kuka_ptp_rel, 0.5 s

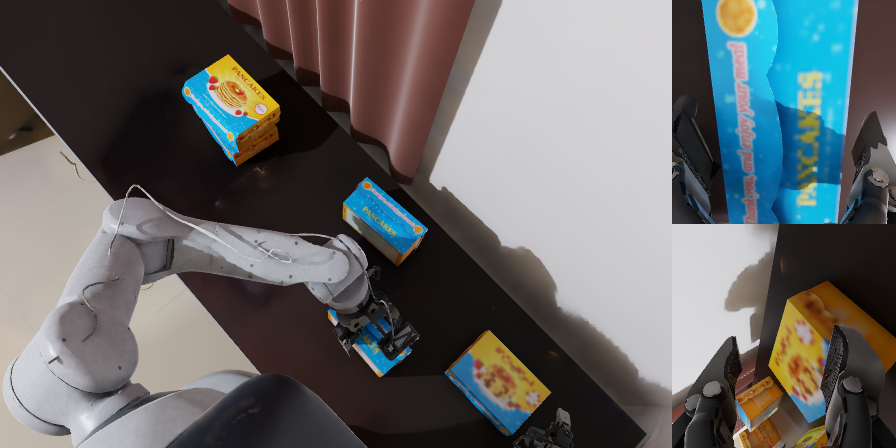R joints -88 -62 88 -99 17 42 15, 468 -287 125, 70 22 -68, -65 -21 -73, 60. L joints 50 -57 -28 -92 56 -42 -49, 337 58 94, -1 -46 -89, -100 3 0, 99. Camera 200 7 1344, 18 20 -96, 74 -67 0

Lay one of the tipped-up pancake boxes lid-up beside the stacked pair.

R: GRIP(60.5)
L: PTP_REL {A1 0.19, A2 0.03, A3 -0.22, A4 -0.03, A5 -0.08, A6 0.12, A7 -0.12}
L: GRIP(78.4)
